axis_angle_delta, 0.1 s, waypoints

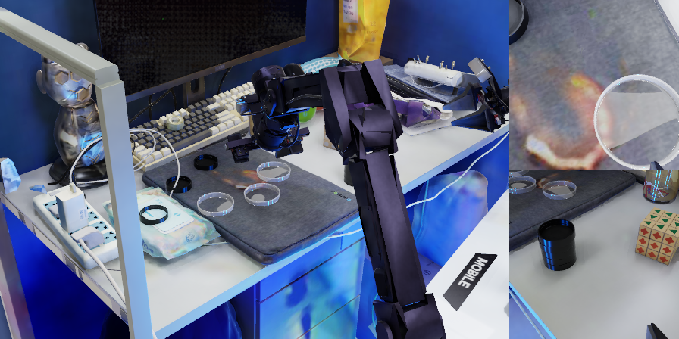R 225 -325 137, 75 58 -32, 60 -80 -2, 71. L 486 9 95, 51 -31 -80, -53 -85 -1, 71. Camera -198 897 725, 53 -68 -51, -79 -62 0

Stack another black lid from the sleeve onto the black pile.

right position: 0.0 0.0 0.0; rotation: 0.01 0.85 0.52 0.5; gripper: 7.2
left position: 2.6 3.4 0.2; rotation: -0.27 -0.69 -0.67 0.7; gripper: 7.2
